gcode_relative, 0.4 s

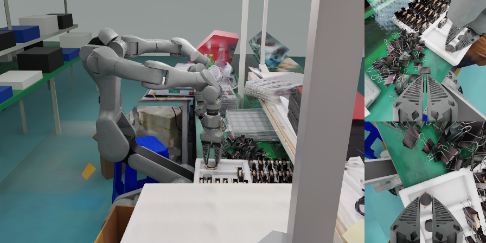R 505 -195 43, 1 0 -100, 95 -31 1, 41. L 499 2 93, 26 -27 -93, -74 -68 0, 8. Camera 527 -1768 816, -9 93 -34, 99 10 0

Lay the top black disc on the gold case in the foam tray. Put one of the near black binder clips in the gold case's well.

T1 G91 G1 X0.4 Y-0.5 Z2.4 A0.0 B0.0 C0.0 S52.1
T2 G91 G1 X0.0 Y0.0 Z0.0 A0.0 B0.0 C0.0 S0.0
